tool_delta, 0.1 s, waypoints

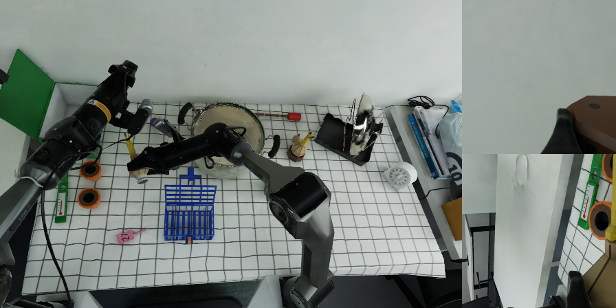R -125 701 308, -88 43 -21, 40 90 19, 47. L -154 548 465, 23 29 93, -42 89 -18, 58. Camera 864, 14 88 46, 99 -16 0

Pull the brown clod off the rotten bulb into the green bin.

R508491491481509480454 L433532524480483489460
